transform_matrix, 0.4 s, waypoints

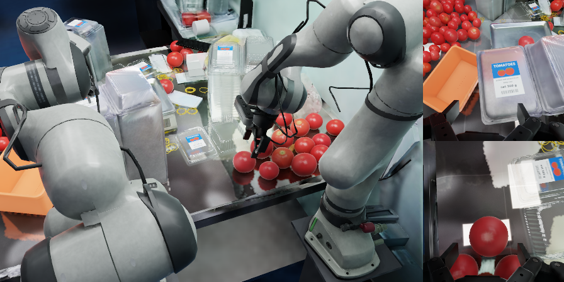R 335 -161 91, 3 32 -95, 100 -9 0, 88. L 353 350 390, 49 0 -87, -1 -100 -1, 88. Camera -538 251 1007, 70 -22 -68, -31 -95 0
right matrix: 0.090 0.996 0.028 0.335 0.944 -0.094 0.316 -0.161 0.317 -0.002 -0.948 0.091; gripper: 0.088
left matrix: 0.873 -0.013 0.488 0.353 -0.016 -1.000 0.002 0.350 0.488 -0.009 -0.873 0.390; gripper: 0.088

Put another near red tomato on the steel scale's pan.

right matrix: 0.090 0.996 0.027 0.333 0.945 -0.094 0.313 -0.142 0.314 -0.003 -0.949 0.023
